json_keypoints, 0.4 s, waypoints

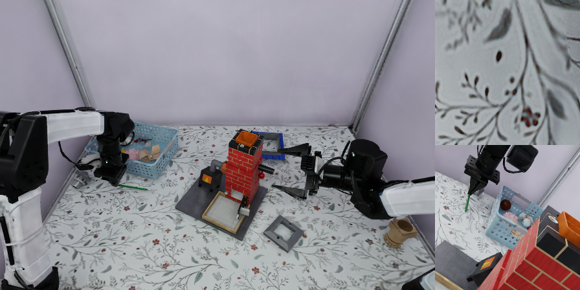R 279 -135 214, 28 96 -6, 81 -20 55, 91. L 360 356 67, 2 16 -99, 99 -13 0, 5. Camera -184 17 678, 77 1 -64, 1 -100 -1
{"right": {"points": [244.8, -250.1, 221.2, 233.4, -124.0, 183.1, 323.7, -146.4, 244.0]}, "left": {"points": [357.5, 336.0, 185.6, 372.5, 354.1, 67.3, 347.6, 357.2, 67.3]}}

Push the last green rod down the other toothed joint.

{"right": {"points": [245.1, -250.2, 221.2, 233.4, -124.1, 183.0, 324.2, -146.6, 244.0]}, "left": {"points": [305.4, 234.5, 314.5, 365.7, 271.5, 217.0, 348.5, 280.3, 211.8]}}
